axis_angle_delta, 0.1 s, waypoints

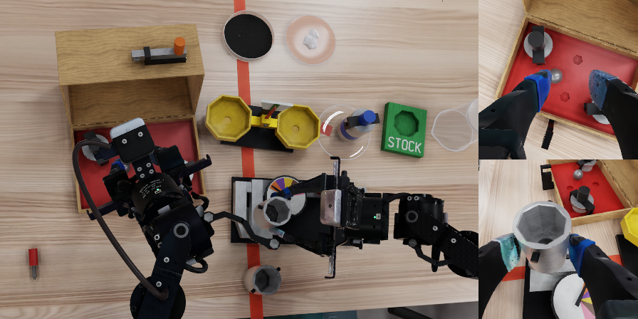R 233 -4 105, 11 90 -41, 99 -12 0, 40. L 313 189 97, 60 23 -77, 42 -91 5, 34. Camera 152 207 873, 20 -20 -96, -4 -98 20

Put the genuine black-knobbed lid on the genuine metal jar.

right position: 0.0 0.0 0.0; rotation: -0.14 -0.62 -0.77 0.4; gripper: 0.0
left position: 0.8 1.8 -1.0; rotation: 0.05 0.16 0.99 8.6; gripper: 3.5
